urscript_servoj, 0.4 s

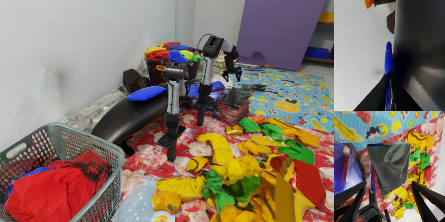R joints -103 91 68 -63 23 2, -126 -484 315, -39 2 -92, -89 26 38, 98. L joints -74 93 21 51 -63 73, 228 -41 317, 97 -16 -16, -16 6 -99, 7. Camera -442 953 957, 45 -70 -56, -84 -54 0
servoj([-1.7934, 1.5925, 1.1880, -1.1000, 0.3950, 0.0322]) # right
rq_move(0) # right
servoj([-1.2958, 1.6235, 0.3749, 0.8861, -1.1046, 1.2707]) # left
rq_move(236) # left

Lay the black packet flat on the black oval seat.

servoj([-1.7934, 1.5925, 1.1880, -1.1000, 0.3924, 0.0322]) # right
servoj([-1.2833, 1.4550, 0.4763, 0.6258, -1.0767, 1.2765]) # left
rq_move(255) # left
